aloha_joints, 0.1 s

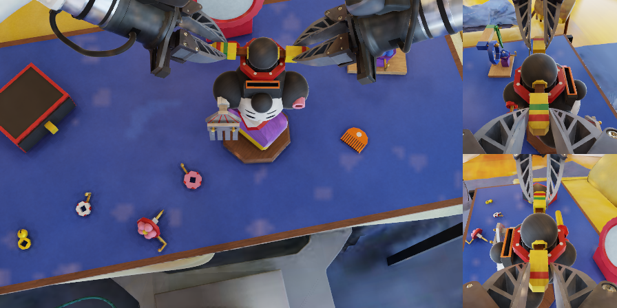R joints 14 -20 -31 -97 64 4 51, 425 -126 438, 14 80 -58, 98 -18 -1, 17. L joints -12 -53 31 -76 -72 -3 -61, 447 -8 443, -15 -77 -61, -98 18 1, 17. Camera 78 31 1036, 34 -5 -94, -15 -99 0
[-0.217, -0.921, 0.546, -1.324, -1.254, -0.053, -1.061, 0.21, 0.238, -0.344, -0.532, -1.701, 1.123, 0.065, 0.884, 0.21]

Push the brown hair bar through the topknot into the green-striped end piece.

[-0.215, -0.933, 0.543, -1.332, -1.257, -0.046, -1.047, 0.00, 0.238, -0.344, -0.532, -1.701, 1.123, 0.065, 0.884, 0.05]
